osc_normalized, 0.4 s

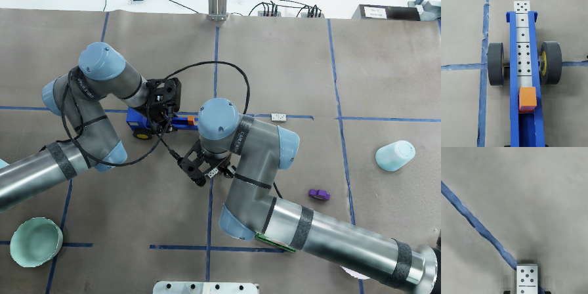R 426 -17 23, -1 0 -100, 70 72 0, 37. L 549 115 42, 0 -35 -94, -100 1 -1, 33. Camera 195 -22 807, 35 0 -94, 2 -100 1

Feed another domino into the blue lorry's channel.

[-0.001, 0.005, -0.026, 0.000, 0.000, 0.000, 0.17, 0.000, 0.000, 0.000, 0.000, 0.000, 0.000, 1.00]
